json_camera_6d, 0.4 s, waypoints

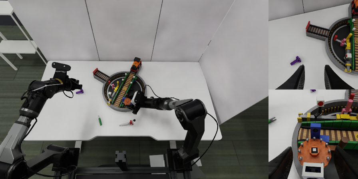R -34 75 942, -83 0 56, 33 -81 49, 58. L -296 -39 759, 13 -18 98, 97 21 -9, 26. Camera 939, 3 -51 -86
{"right": {"position": [-0.034, 0.075, 0.942], "rotation": [-0.452, -0.587, -0.672, 0.328, -0.810, 0.486], "gripper": 0.058}, "left": {"position": [-0.296, -0.039, 0.759], "rotation": [0.193, -0.961, -0.199, 0.973, 0.214, -0.091], "gripper": 0.026}}

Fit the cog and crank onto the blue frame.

{"right": {"position": [-0.002, 0.053, 0.825], "rotation": [-0.454, -0.306, -0.837, 0.194, -0.951, 0.242], "gripper": 0.034}, "left": {"position": [-0.329, -0.027, 0.867], "rotation": [0.609, -0.792, -0.051, 0.792, 0.610, -0.009], "gripper": 0.021}}
